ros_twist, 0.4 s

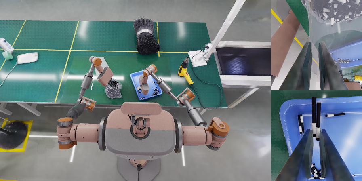R 482 -20 81, 1 6 -100, 96 29 2, 7. L 481 236 172, -25 -40 -88, 93 -36 -10, 8. Camera -189 6 1354, 47 3 -88, 3 -100 -1

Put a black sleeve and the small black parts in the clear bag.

right_twist: {linear: {x: 0.004, y: 0.166, z: 0.160}, angular: {x: 0.71, y: -0.03, z: -0.60}}
right_gripper: {position: 0.003}
left_twist: {linear: {x: 0.000, y: 0.000, z: 0.000}, angular: {x: 0.00, y: 0.00, z: 0.00}}
left_gripper: {position: 0.003}
